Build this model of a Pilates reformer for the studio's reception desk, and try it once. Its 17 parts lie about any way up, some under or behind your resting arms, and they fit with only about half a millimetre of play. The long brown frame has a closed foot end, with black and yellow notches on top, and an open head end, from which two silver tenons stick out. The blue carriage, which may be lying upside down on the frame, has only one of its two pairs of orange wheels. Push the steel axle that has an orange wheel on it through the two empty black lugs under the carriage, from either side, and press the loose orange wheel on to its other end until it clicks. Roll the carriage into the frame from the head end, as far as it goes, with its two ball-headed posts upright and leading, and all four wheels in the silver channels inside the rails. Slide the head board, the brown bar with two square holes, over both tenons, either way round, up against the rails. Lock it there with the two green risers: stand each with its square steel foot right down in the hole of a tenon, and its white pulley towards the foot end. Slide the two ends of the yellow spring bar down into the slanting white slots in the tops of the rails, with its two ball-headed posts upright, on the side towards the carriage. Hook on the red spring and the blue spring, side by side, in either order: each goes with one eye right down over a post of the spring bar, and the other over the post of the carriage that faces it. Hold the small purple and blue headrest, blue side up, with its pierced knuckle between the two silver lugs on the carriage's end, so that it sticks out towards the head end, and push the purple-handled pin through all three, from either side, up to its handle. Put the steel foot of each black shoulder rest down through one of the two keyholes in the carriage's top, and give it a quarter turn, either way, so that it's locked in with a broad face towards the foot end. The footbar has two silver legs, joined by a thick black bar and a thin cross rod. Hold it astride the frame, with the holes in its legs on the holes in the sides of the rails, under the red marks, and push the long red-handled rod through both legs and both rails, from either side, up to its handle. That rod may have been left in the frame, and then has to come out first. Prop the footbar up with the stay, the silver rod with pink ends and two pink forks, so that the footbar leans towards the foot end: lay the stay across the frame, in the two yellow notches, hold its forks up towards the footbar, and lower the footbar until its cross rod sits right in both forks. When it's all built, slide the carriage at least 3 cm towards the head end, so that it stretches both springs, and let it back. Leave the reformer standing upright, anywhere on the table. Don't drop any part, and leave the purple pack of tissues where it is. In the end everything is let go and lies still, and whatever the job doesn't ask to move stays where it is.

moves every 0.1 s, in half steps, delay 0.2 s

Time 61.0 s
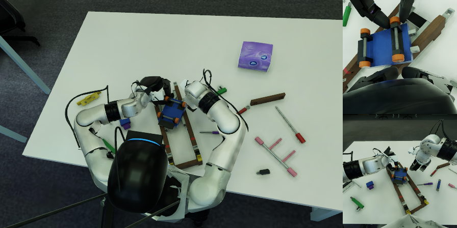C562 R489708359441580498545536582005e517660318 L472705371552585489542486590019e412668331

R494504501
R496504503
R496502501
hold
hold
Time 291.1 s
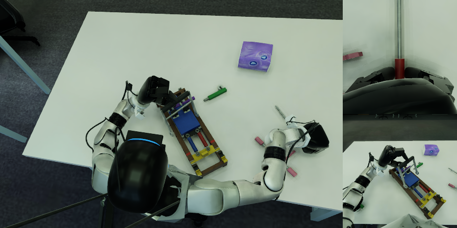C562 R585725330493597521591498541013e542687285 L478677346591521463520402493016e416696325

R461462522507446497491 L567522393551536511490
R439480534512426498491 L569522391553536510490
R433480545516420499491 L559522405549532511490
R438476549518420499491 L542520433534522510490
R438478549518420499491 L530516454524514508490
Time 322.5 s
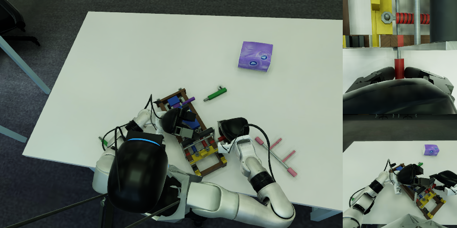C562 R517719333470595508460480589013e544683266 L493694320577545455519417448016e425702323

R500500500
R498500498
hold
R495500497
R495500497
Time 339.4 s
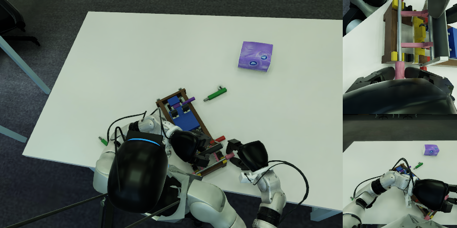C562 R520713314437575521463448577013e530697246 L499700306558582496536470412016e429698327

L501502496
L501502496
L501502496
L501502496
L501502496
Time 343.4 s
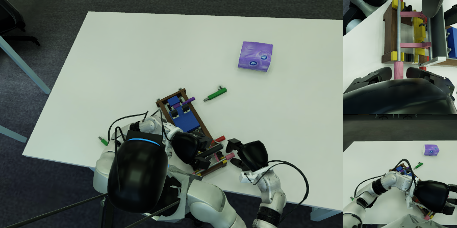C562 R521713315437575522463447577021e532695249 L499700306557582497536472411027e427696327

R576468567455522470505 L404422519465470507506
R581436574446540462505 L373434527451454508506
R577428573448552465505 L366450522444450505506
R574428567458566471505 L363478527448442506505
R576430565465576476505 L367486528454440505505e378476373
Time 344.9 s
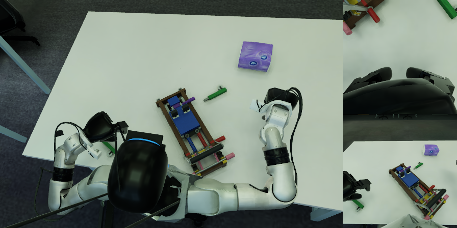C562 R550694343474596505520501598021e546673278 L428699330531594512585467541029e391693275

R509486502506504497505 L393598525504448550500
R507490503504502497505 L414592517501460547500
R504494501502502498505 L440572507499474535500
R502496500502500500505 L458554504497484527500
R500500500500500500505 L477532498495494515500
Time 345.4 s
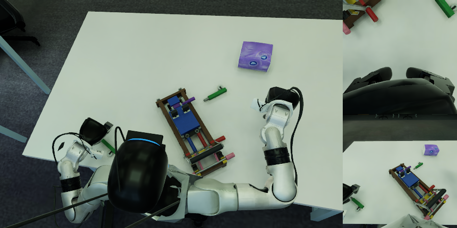C562 R551692343476597507521498598021e546673278 L408719338495597522570488570029e398702271

R500502500500500500505 L489518496496498509500
R498502500498500500505 L497510493495502505500
R498504500498500500505 L501508494
R498504500498500500505 L501508494
R500502500500500500505 L501508494
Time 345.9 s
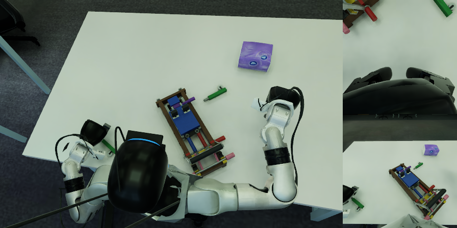C562 R551691343476597508521498598021e546673278 L405722339488597522568492573029e400704271

R500502500500500500505 L499506494
R500500500500500500505 L499502496
R500500500500500500505
R500500500500500500505
R500500500500500500505
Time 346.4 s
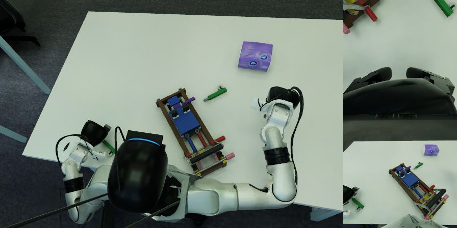C562 R551692343476597507521498598021e546673278 L405723338487597520569494572029e400703271

R500500500500500500505
R500500500500500500505 L507502495
R500500500500500500505 L513506491
R500500500500500500505 L518508486
R500500500500500500505 L519508484
R500500500500500500505 L520506486500498500500
R500500500500500500505 L515504491
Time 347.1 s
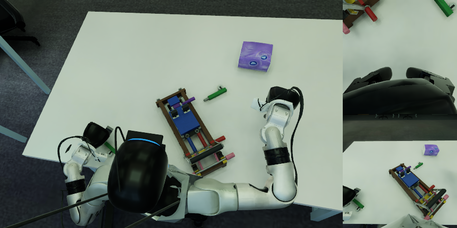C562 R551692343476597507521498598022e546673278 L407725336488597520569494572029e402704269

R500500500500500500505 L511504492500498500489
R500500500500500500505 L510506490500498500489
R500500500500500500505 L512506489500498500493
R500500500500500500505 L511504494
R500500500500500500505 L509502494
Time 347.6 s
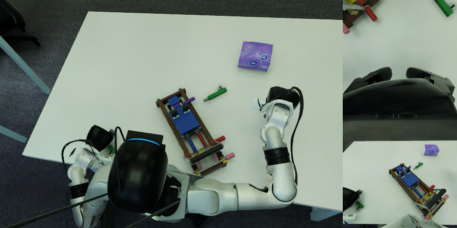C562 R551692343476597507521498598022e546673278 L410726334487597520568494573023e405705266

R500500500500500500505 L509502494
R500500500500500500505 L507502495
R500500500500500500505 L504502499
R500500500500500500505 L502502500498500498479
R500500500500500500505 L502502500498500498479
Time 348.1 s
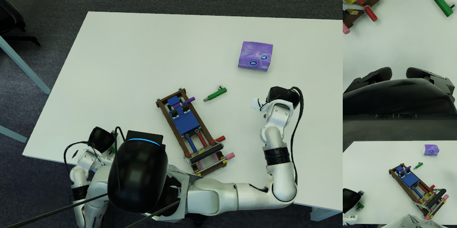C562 R551692343476597507521498598022e546673278 L411726333487597520568494573023e406706265

R500500500500500500505 L502502500498500498487
R500500500500500500505 L502502500500500498491
R500500500500500500505 L502502500500500498491
R500500500500500500505 L502502500500500498491
R500500500500500500505
R500500500500500500505
R500500500500500500505
R500500500500500500505
R500500500500500500505 L502474498
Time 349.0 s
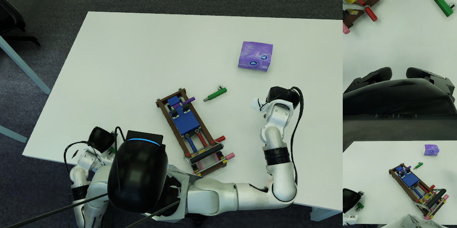C562 R551692343476597507521498598022e546673278 L411726333487597519568494573013e405705265

R500500500500500500505 L502446498
R500500500500500500505 L500446502
R500500500500500500505 L498468502
R500500500500500500505 L496490501
R500500500500500500505 L496492503
R500500500500500500505 L496494503
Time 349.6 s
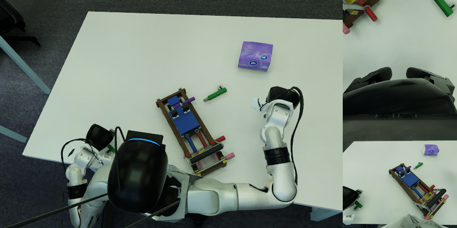C562 R551692343476597507521498598022e546673278 L412720332489598518569494572013e402703266

R500500500500500500505 L496494501
R500500500500500500505 L496494501
R500500500500500500505 L498496502
R500500500500500500505
R500500500500500500505
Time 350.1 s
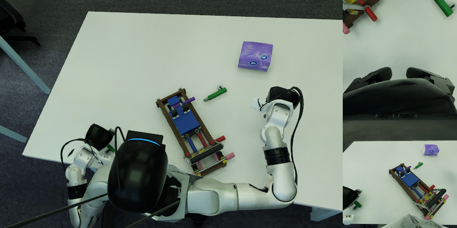C562 R551692343476597507521498598022e546673278 L412719333488597519569494573013e402703266

R500500500500500500505
R500500500500500500505 L503498504502500498491e500500502
R500500500500500500505 L512492510506502489491e501502504
R500500500500500500505 L527482523514504477491e500506510
R500500500500500500505 L543468534523506461491e501510516
R500500500500500500505 L553454543529506450491e502512520
R500500500500500500505 L559440550535506436491e503516526
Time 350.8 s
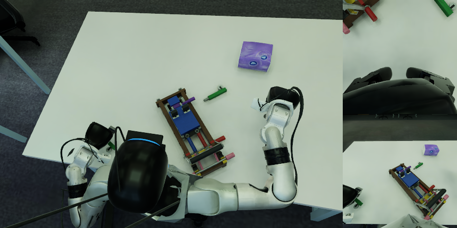C562 R551692343476597507521498598022e546673278 L415717335496597525569485571013e402704267

R500500500500500500505 L561426553539506425491e504518532
R500500500500500500505 L555414554541506415491e505518536
R500500500500500500505 L547404552539504407491e506518540
R500500500500500500505 L532400551536502399491e506518544
R500500500500500500505 L518402552531498394491e509516547
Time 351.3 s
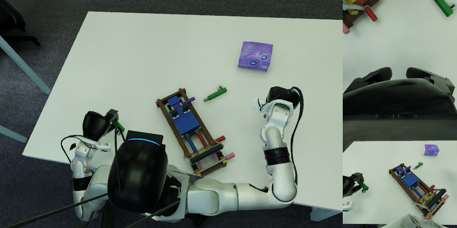C562 R551692343476597507521498598022e546673278 L427698346543575550550434556013e403707274

R500500500500500500505 L502412553522496392491e510516551
R500500500500500500505 L492428554512494392491e510514553
R500500500500500500505 L487450560502494396491e513510557
R500500500500500500505 L488474565491492400491e513508557
R500500500500500500505 L495498570478494407491e515504558
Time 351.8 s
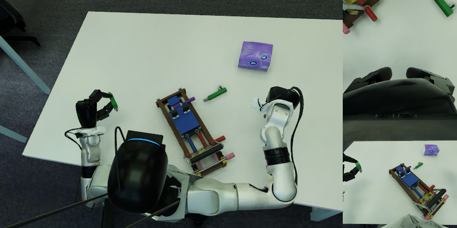C562 R551692343476597507521498598022e546673278 L425672358578507563476411539013e405710286

R500500500500500500505 L510522571466496417491e516502560
R500500500500500500505 L528540570456500429491e517498558
R500500500500500500505 L547556564450504442491e519496557
R500500500500500500505 L563564553445506458491e519492555
R500500500500500500505 L577568540443510470491e518490553
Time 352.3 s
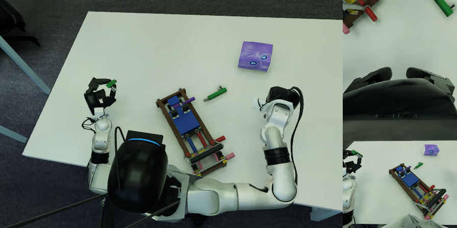C562 R551692343476597507521498598022e546673278 L423673373570476568432447551013e408711298

R500500500500500500505 L587564526444514484491e518486552
R500500500500500500505 L588564512446516496491e519486547
R500500500500500500505 L587560499452518505491e519484543
R500500500500500500505 L580552491458520512491e518484539
R500500500500500500505 L574544484465522517491e515482536
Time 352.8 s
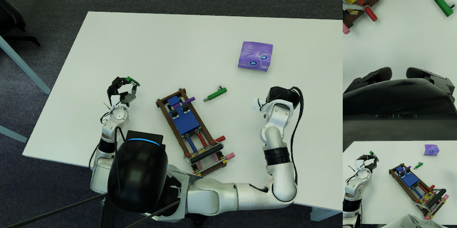C562 R551692343476597507521498598022e546673278 L440689382572495569431486571013e412708310

R500500500500500500505 L561534480471520520491e514484532
R500500500500500500505 L551528480478518521491e514486528
R500500500500500500505 L540516484485514517491e513486524
R500500500500500500505 L530510488490512514491e510490518
R500500500500500500505 L521504492496508509491e507492513
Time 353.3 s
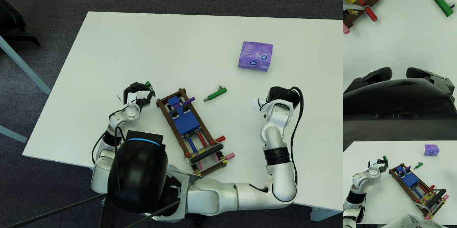C562 R551692343476597507521498598022e546673278 L453698379580519557443495582013e415705316

R500500500500500500505 L512498498499504506491e506494509
R500500500500500500505 L507492503
R500500500500500500505 L503490506
R500500500500500500505 L503490506
R500500500500500500505 L503488506
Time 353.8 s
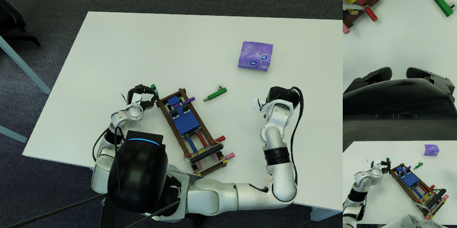C562 R551692343476597507521498598022e546673278 L456700378581525553446496584013e415704317

R500500500500500500505 L503492506
R500500500500500500505 L503494504
R500500500500500500505
R500500500500500500505
R500500500500500500505
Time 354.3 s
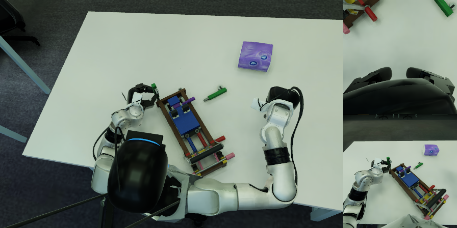C562 R551692343476597507521498598022e546673278 L457699378582524553447495585013e416704318

R500500500500500500505
R500500500500500500505 L500500500500498498491
R500500500500500500505 L498502500
R500500500500500500505 L498504498499496496491
R500500500500500500505 L496506499499494496491
R500500500500500500505 L496508499
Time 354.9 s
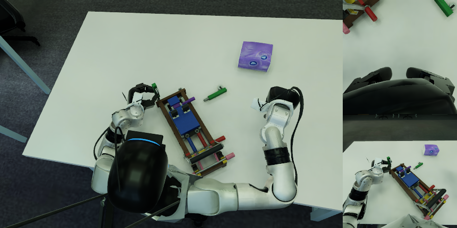C562 R551692343476597507521498598022e546673278 L457699378582524553447496584013e416704318

R500500500500500500505 L498506500
R500500500500500500505 L500506500
R500500500500500500505 L502508498
R500500500500500500505 L502510498
R500500500500500500505 L502510498
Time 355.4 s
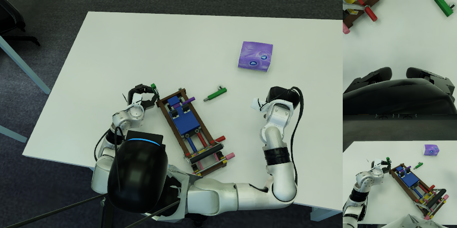C562 R551692343476597507521498598022e546673278 L456700378580522555444497583013e416705317

R500500500500500500505 L500510498
R500500500500500500505 L500512498
R500500500500500500505 L500512498
R500500500500500500505 L502512498
R500500500500500500505 L500512498
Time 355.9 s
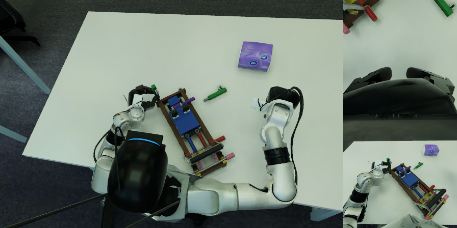C562 R551692343476597507521498598022e546673278 L456701378580522555444497583013e416706316

R500500500500500500505 L502512498
R500500500500500500505 L502512498
R500500500500500500505 L500514498
R500500500500500500505 L500514498
R500500500500500500505 L500516498
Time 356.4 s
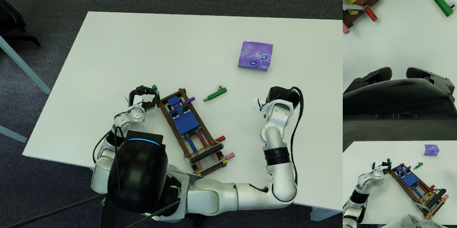C562 R551692343476597507521498598022e546673278 L456702378581521555444496583013e415706315

R500500500500500500505 L500516498
L497518496
L497522496
L497524496495500505491
L500500500500500500491
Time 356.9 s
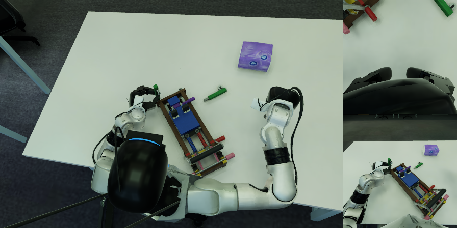C562 R551692343476597507521498598022e546673278 L457702379581519555444496583013e415706315

L500500500
hold
hold
hold
hold
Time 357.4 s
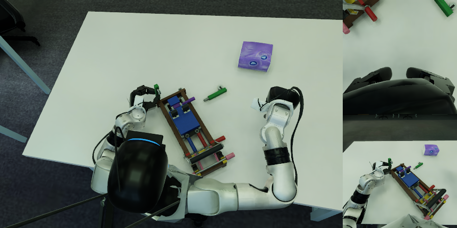C562 R551692343476597507521498598022e546673278 L457702379581519555444496583013e415706315

L498502498
L497502496
L497502496496500503491
L497502496
L497502496
L497502496
L497504496496500503491
L497506496
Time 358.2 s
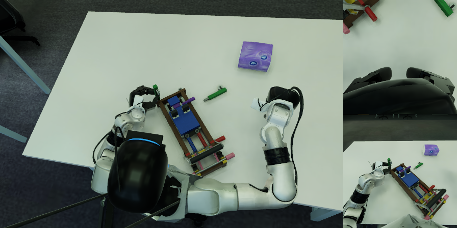C562 R551692343476597507521498598022e546673278 L456702379581521555444496583013e415706315

L495508497
L500508498
L500508498
L502508498
L502510498
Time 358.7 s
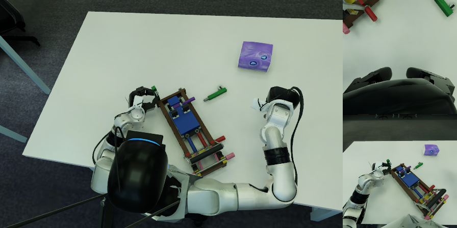C562 R551692343476597507521498598022e546673278 L456703378580522555444497583013e415706315

L502510498
L502512498
L502514500
L502516500
L502518498
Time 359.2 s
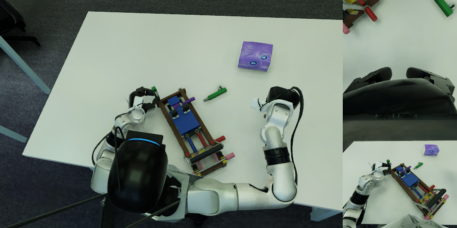C562 R551692343476597507521498598022e546673278 L456704378580521556444497583013e415707314

L500516498
L500512498
L502510498
L502508498
L502508498
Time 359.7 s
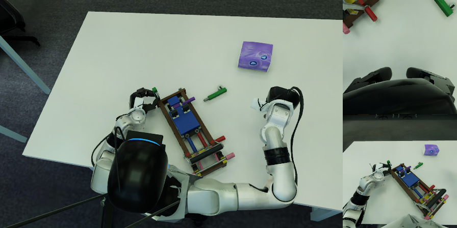C562 R551692343476597507521498598022e546673278 L456705378580521555444497583013e414707314

L500508498
L500506498
L502504498
hold
hold
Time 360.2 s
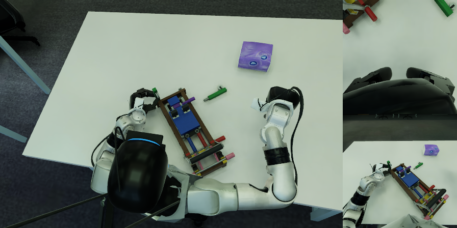C562 R551692343476597507521498598022e546673278 L456706378580522555444497583013e414707313

L500502500498502502520
L500502500498502502520
L500502500498500500516
L500492502502498498510
L501492504504498497508
L499492504504500499507
L500492502504500499506
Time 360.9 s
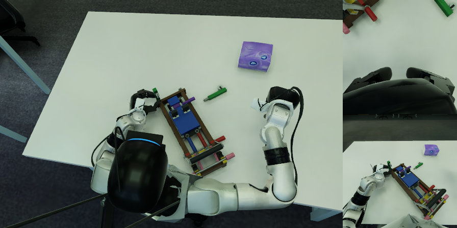C562 R551692343476597507521498598022e546673278 L456708378580524555444497583021e414707313

L502496500502500500505
L502496500500500500505
L502498500500500500505
L500500500500500500505
L500500500500500500505
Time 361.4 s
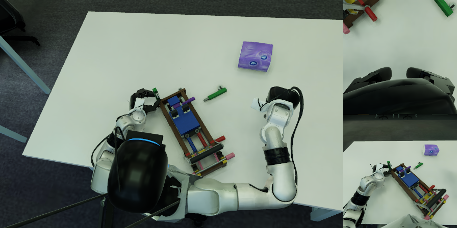C562 R551692343476597507521498598022e546673279 L456707378580523555444497583022e414707313

L500500500500500500505
R498504502e500502502
R494512511500496502500e500506508
R490526524501492504500e498512519
R481540538499488506500e496518531
R469554551497484507500e492520542
R458564559497480505500e488520551
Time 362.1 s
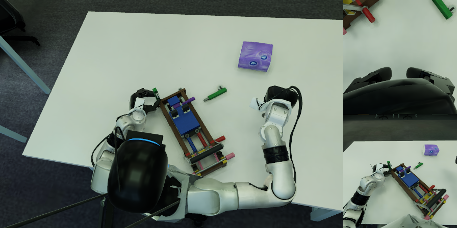C562 R550695347473596507518498598022e545675282 L456707378580523555444497583023e414707314

R447568565496474501500e483518558
R432572568496468499500e478516563
R422566570497464493500e471512569
R418562569498462488500e465504570
R415552565501460484500e460498569
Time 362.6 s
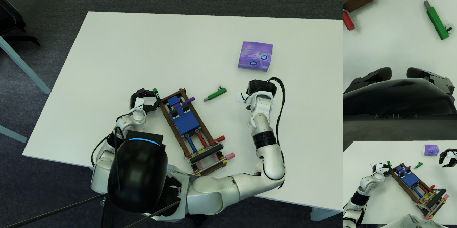C562 R537708362473596501498498600022e541678295 L456707378580523555444497583023e414707314

R422536560504462479500e457490563
R424530551505462475500e456486557
R429522546507464472500e455484551
R442512540507468474500e457482543
R455506533506474477500e462484536
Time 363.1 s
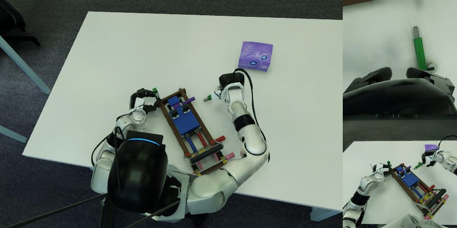C562 R519716375490599500468497595022e532677308 L456707378580523555444497583023e414707314

R470498526507480482500e470484526
R479498516504486489500e481490516
R489496508503494495500e491492508
R493494503
R493494503
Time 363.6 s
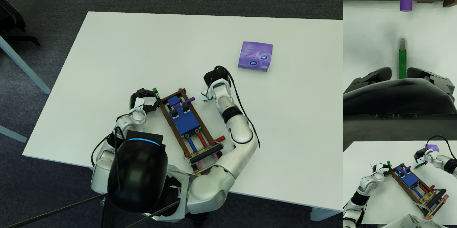C562 R513717380502600503455498589022e526675313 L456707378580523555444497583023e414707314

R494494503
R494492503
R493492503
R494494503
R498498502
